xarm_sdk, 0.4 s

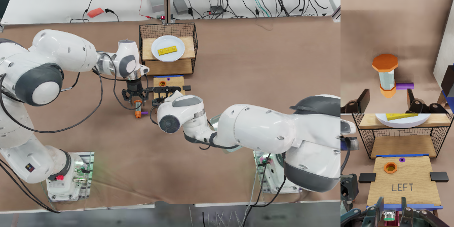R 295 25 155, 68 0 -74, -1 -100 -1, 31. L 313 181 63, -44 -1 -90, 2 -100 0, 59. Camera -185 17 1055, 40 -1 -91, -4 -100 -1
right.set_servo_cartesian([294.9, 24.9, 154.8, -179.4, -42.6, -0.9])
right.set_gripper_position(313)
left.set_servo_cartesian([313.2, 181.2, 63.0, -179.9, 25.9, 1.2])
left.set_gripper_position(596)

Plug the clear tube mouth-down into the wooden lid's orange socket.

right.set_servo_cartesian([319.7, 38.5, 145.2, -179.9, -44.8, 0.4])
right.set_gripper_position(309)
left.set_servo_cartesian([311.9, 181.6, 63.9, -179.9, 25.8, 1.2])
left.set_gripper_position(593)
